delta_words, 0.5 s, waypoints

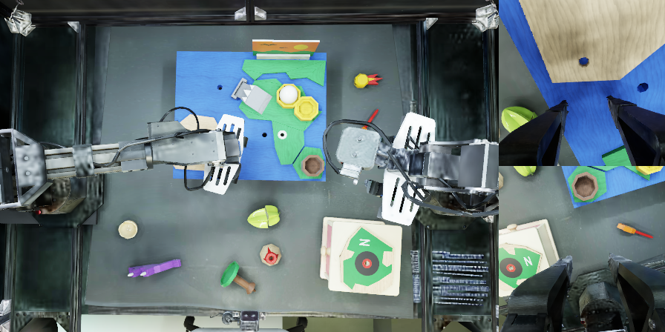R 194 571 23, -20 98 3, 27 2 96, 33. L -50 750 53, 3 100 -1, 25 0 97, 36. Camera 861, -2 100 5, 100 2 0

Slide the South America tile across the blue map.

R right 0 tipaway 0 open 1 L left 1 down 13 near 1 tipaway 0 close 1
